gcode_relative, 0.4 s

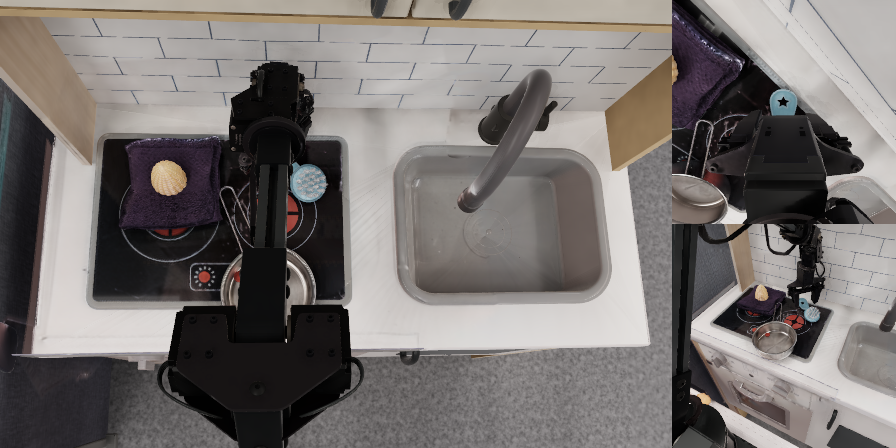R 398 12 94, 1 -1 -100, 73 -69 1, 47. Camera 150 0 764, 24 -8 -97, 1 -100 8

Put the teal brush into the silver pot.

G91 G1 X0.7 Y-1.5 Z-12.8 A-0.5 B0.0 C0.0 S4.6
